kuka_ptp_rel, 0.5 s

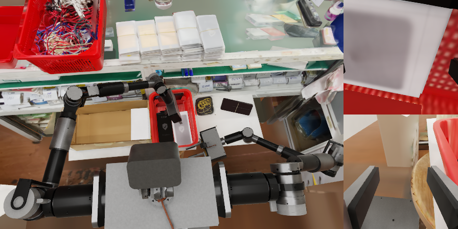R joints -80 36 34 -113 124 47 -95, 202 -129 90, -21 95 -24, 98 19 -9, 38. L joints 2 99 27 -64 67 -52 15, 421 -92 31, -9 -28 -95, 98 17 -14, 82. Camera -33 -34 1250, 36 -2 -93, -7 -100 -1

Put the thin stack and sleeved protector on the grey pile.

L: PTP_REL {A1 0.21, A2 -0.04, A3 0.24, A4 -0.12, A5 0.13, A6 0.33, A7 -0.07}
